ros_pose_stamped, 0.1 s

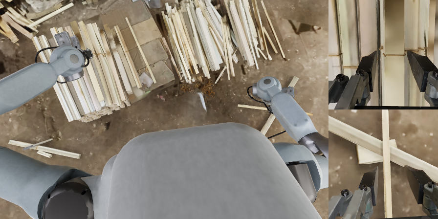R 204 -566 85, -20 -46 -87, -97 23 10, 38. L 516 315 303, 45 10 -89, 23 -97 0, 40. Camera 96 22 1206, 15 -2 -99, -13 -99 0
right_pose: {position: {x: 0.2039, y: -0.5662, z: 0.0847}, orientation: {x: 0.609, y: -0.750, z: 0.122, w: 0.229}}
right_gripper: {position: 0.0376}
left_pose: {position: {x: 0.5164, y: 0.3150, z: 0.3031}, orientation: {x: -0.965, y: -0.110, z: -0.235, w: 0.027}}
left_gripper: {position: 0.0397}

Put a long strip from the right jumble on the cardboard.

right_pose: {position: {x: 0.2049, y: -0.5722, z: 0.0640}, orientation: {x: 0.597, y: -0.758, z: 0.119, w: 0.233}}
right_gripper: {position: 0.0372}
left_pose: {position: {x: 0.5164, y: 0.3151, z: 0.3031}, orientation: {x: -0.966, y: -0.111, z: -0.234, w: 0.027}}
left_gripper: {position: 0.0400}
